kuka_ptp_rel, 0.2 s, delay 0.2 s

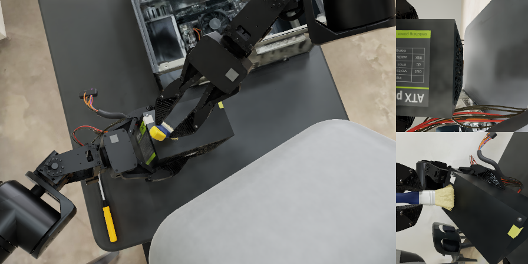R joints 51 -147 -36 -118 112 22 -34, 272 57 338, -38 74 -55, -83 -54 -15, 20. L joints -13 67 -51 -119 -144 4 33, 283 34 179, 7 -94 -35, 100 7 0, 89. Camera 154 41 883, 18 -5 -98, -29 -96 0

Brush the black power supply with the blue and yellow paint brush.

R: PTP_REL {A1 0.02, A2 1.36, A3 1.09, A4 0.14, A5 1.25, A6 0.73, A7 -0.67}
R: GRIP(0.0)
L: GRIP(48.5)
